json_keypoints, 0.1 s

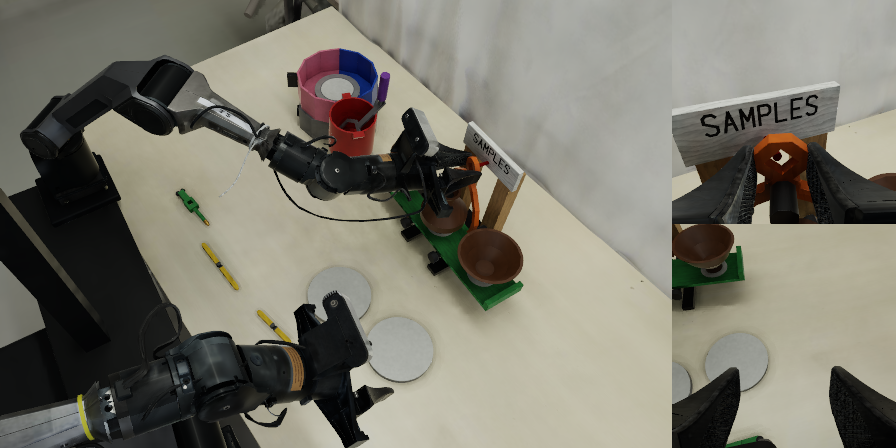R 212 -335 216, 73 -13 -67, -18 -98 0, 56. L 521 -138 199, 94 -28 -21, -29 -96 0, 32. Camera 48 -518 870, 30 48 -82, 85 -52 1
{"right": {"points": [124.3, -319.3, 296.5, 218.4, -297.7, 215.7, 205.1, -372.3, 215.7]}, "left": {"points": [408.7, -104.0, 224.1, 513.7, -162.4, 199.1, 528.5, -112.9, 198.9]}}

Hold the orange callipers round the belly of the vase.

{"right": {"points": [124.5, -319.3, 296.5, 218.5, -297.3, 215.7, 205.1, -372.5, 215.7]}, "left": {"points": [414.2, -104.7, 219.7, 523.9, -147.3, 194.3, 529.6, -128.2, 194.3]}}
